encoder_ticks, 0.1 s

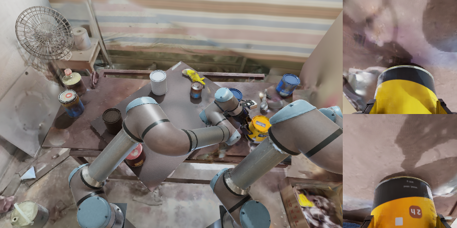R joints 34 -69 101 -85 -61 -146, 454 -514 110, 12 71 -69, -98 17 1, 83. L joints 32 -42 74 -156 -118 33, 470 -422 105, -13 -67 -73, 99 -17 -2, 81. Camera -122 34 1061, 57 -1 -82, 2 -100 3
2431,1267,3198,1077,1353,392,83,2417,1573,2885,274,708,2429,81

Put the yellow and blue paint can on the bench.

2429,1275,3198,1074,1353,390,73,2414,1581,2877,269,708,2427,71
